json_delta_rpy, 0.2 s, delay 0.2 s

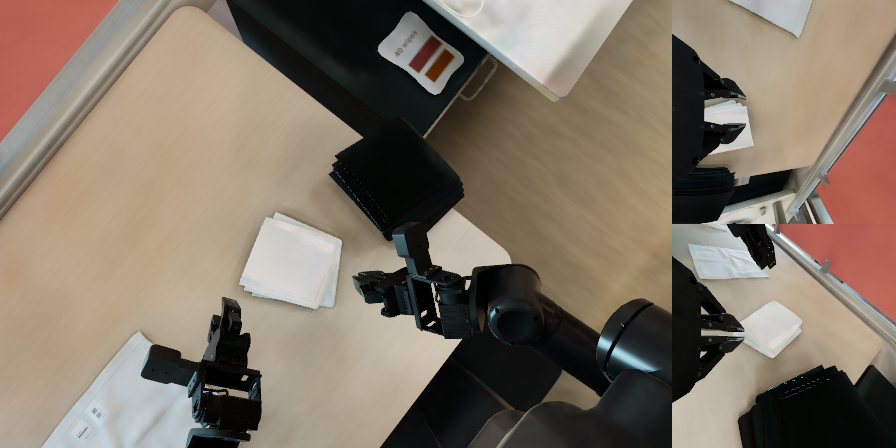R 266 -99 120, 57 28 -77, -34 -77 -54, 7. L 428 98 138, 51 -37 -78, 10 -87 48, 38. Camera 341 -105 1137, 3 -5 -100, -78 -62 1

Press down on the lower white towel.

{"right": {"position": {"x": 1.4, "y": 8.2, "z": -7.2}, "rotation": {"roll": 2.3, "pitch": 1.3, "yaw": -1.3}, "grip": 0.00}, "left": {"position": {"x": -8.5, "y": -7.3, "z": -8.1}, "rotation": {"roll": -1.6, "pitch": 2.9, "yaw": -0.1}, "grip": 0.33}}
